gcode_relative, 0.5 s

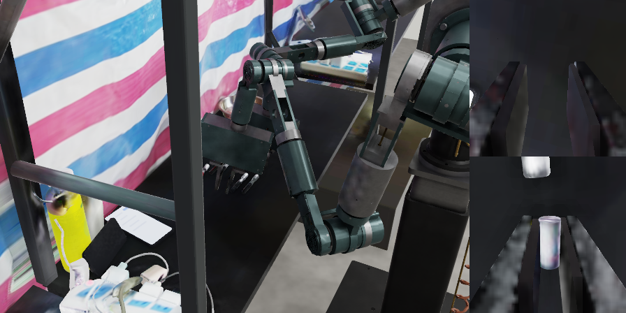R 441 34 27, 9 -1 -100, 99 -7 9, 8. L 429 261 107, 20 5 -98, -94 -26 -21, 17. Camera -53 1131 816, 39 -75 -54, -88 -47 1

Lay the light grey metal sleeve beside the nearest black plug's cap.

T1 G91 G1 X-1.1 Y6.9 Z-2.3 A-0.3 B-0.3 C3.3 S2.8
T2 G91 G1 X0.0 Y0.0 Z0.0 A0.0 B0.0 C0.0 S16.9
